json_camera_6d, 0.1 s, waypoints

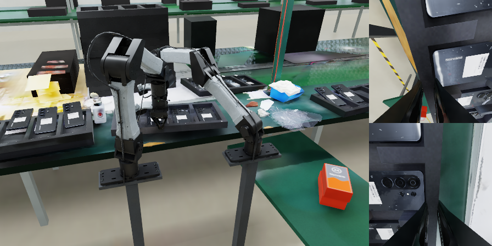R -123 -84 1309, -10 89 45, -18 -46 87, 20. L -99 9 1135, 1 86 52, -2 -52 86, 23. Camera 646, 0 -86 -50
{"right": {"position": [-0.123, -0.084, 1.309], "rotation": [-0.978, -0.006, -0.207, -0.181, -0.464, 0.867], "gripper": 0.020}, "left": {"position": [-0.099, 0.009, 1.135], "rotation": [-1.000, 0.016, -0.014, -0.020, -0.516, 0.856], "gripper": 0.023}}

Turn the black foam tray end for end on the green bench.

{"right": {"position": [-0.134, -0.062, 1.323], "rotation": [-0.953, 0.005, -0.303, -0.268, -0.477, 0.837], "gripper": 0.000}, "left": {"position": [-0.091, 0.041, 1.154], "rotation": [-0.991, 0.098, -0.087, -0.125, -0.495, 0.860], "gripper": 0.000}}
